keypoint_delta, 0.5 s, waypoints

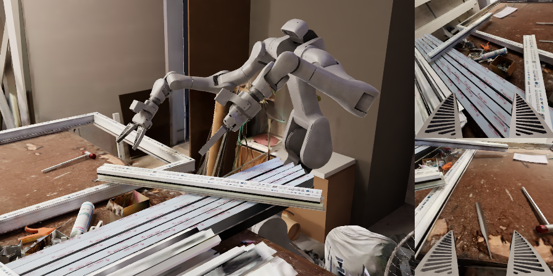R -389 767 2016, -50 70 -50, -71 -1 70, 119. L -11 557 1414, -68 72 -13, 8 25 96, 119. Camera 887, 0 34 94, 100 0 0

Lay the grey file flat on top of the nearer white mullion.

R463566473504501500501502497 L500500500500501504500499496
